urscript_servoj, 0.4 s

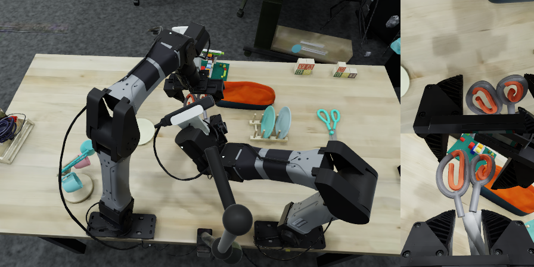R joints 65 82 46 -4 52 7, 287 18 166, 91 10 -40, 27 -87 42, 37. L joints -27 110 108 -73 6 -21, 371 39 171, 18 -20 -96, -13 -97 18, 93. Camera -196 0 869, 53 3 -85, 6 -100 0
servoj([1.1333, 1.4277, 0.7979, -0.0703, 0.9114, 0.1135]) # right
rq_move(154) # right
servoj([-0.4768, 1.9151, 1.8788, -1.2687, 0.0980, -0.3689]) # left
rq_move(0) # left

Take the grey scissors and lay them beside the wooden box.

servoj([1.1332, 1.4277, 0.7979, -0.0703, 0.9080, 0.1135]) # right
rq_move(255) # right
servoj([-0.4880, 1.8175, 1.7685, -1.2293, 0.0966, -0.3832]) # left
